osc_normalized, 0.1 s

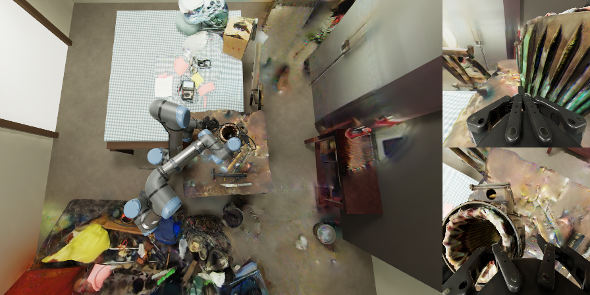R 501 484 177, 3 21 -98, 77 -63 -11, 75. L 353 602 82, 86 36 -37, 39 -92 0, 0. Camera 480 245 1391, -5 14 -99, 94 35 0

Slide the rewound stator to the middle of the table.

[0.005, -0.005, -0.003, 0.000, 0.000, 0.000, -0.70, 0.006, -0.005, 0.001, 0.000, 0.000, 0.000, 1.00]
